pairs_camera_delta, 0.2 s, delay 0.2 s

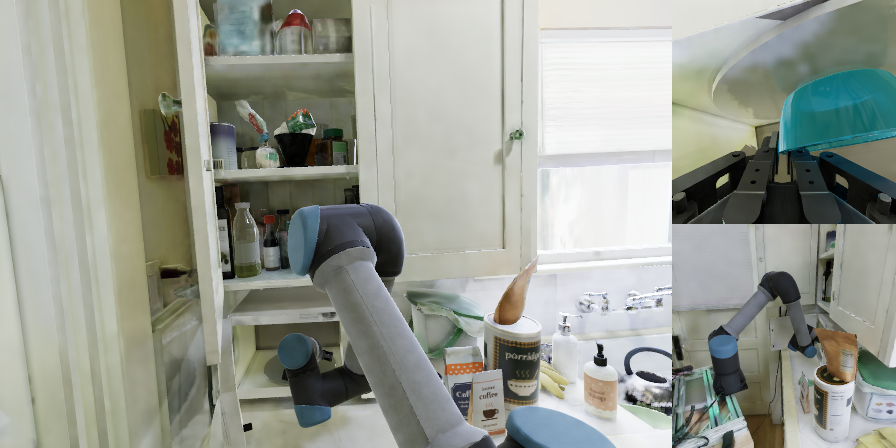R -63 395 995, 11 38 92, -97 -15 18, 7. Camera 575, -4 -100 -8

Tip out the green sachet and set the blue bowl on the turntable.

position x=+0 y=-11 z=-7 rotation rx=+0.2 ry=-0.1 rz=+0.2 grip=+21
